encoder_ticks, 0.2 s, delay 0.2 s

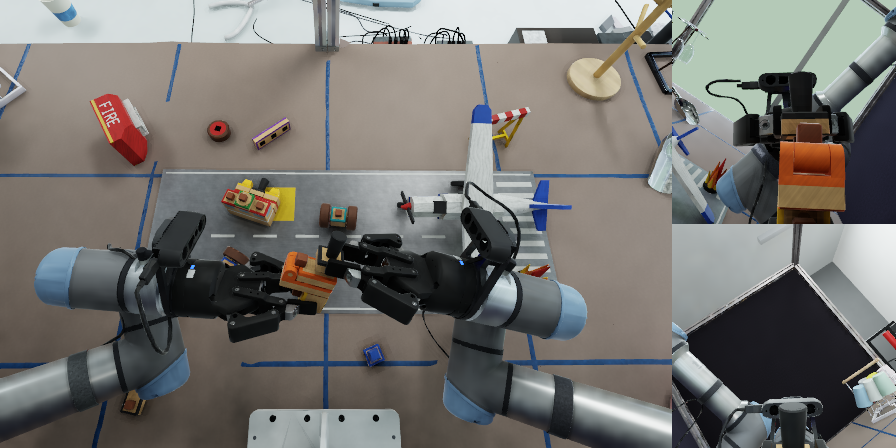R joints 19 -62 81 38 89 49, 327 -22 300, 18 96 23, 81 -1 -59, 32. L joints -23 -119 -80 -207 -111 -49, 290 14 240, -8 -99 -6, -83 4 56, 32. Camera 226 -18 691, 35 -1 -94, -1 -100 1
2266,1340,2967,2481,3064,2609,32,1783,695,1137,-309,788,1493,32

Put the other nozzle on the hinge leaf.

2249,1350,2946,2516,3029,2555,0,1783,695,1137,-309,788,1493,0
